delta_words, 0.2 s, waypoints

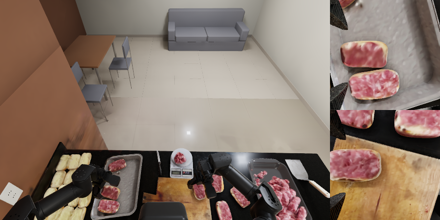R 200 1112 414, 0 100 0, -98 0 -21, 95. L -378 1107 404, 0 100 0, -27 0 -96, 95. Camera 1188, -1 71 70, 100 1 0

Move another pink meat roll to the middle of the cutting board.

R right 1 tipaway 0 L right 0 tipaway 0 close 1
